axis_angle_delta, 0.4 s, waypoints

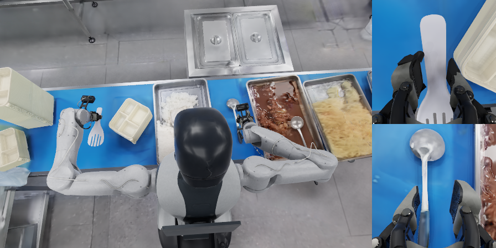R 382 -333 124, 73 -3 -68, 10 -99 14, 45. L 408 565 181, 33 -2 -94, -10 -99 -1, 30. Camera -27 35 1302, 30 -1 -95, -6 -100 -1

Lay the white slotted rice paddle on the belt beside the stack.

right position: 0.0 0.0 0.0; rotation: 0.29 0.95 0.06 0.5; gripper: 4.6
left position: 0.5 5.8 -8.2; rotation: 0.15 -0.02 0.99 1.3; gripper: 0.0
